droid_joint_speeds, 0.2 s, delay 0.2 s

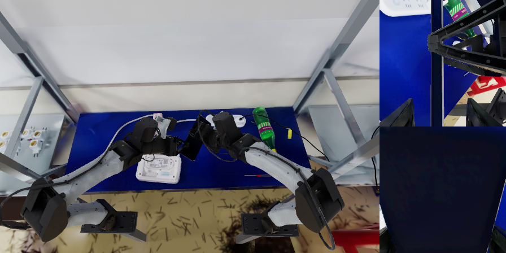R joints 37 81 54 -14 -13 63, 297 -34 170, 44 63 -64, -14 -66 -74, 81. L joints -38 73 47 -10 24 -31, 254 28 191, 33 -77 -54, -46 -63 62, 45. Camera -132 -18 972, 51 2 -86, 2 -100 -1

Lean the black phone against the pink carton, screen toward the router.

[0.00, 0.00, 0.00, 0.00, 0.00, 0.00, 0.59, -0.06, 0.11, 0.01, 0.11, -0.05, -0.04, 0.54]
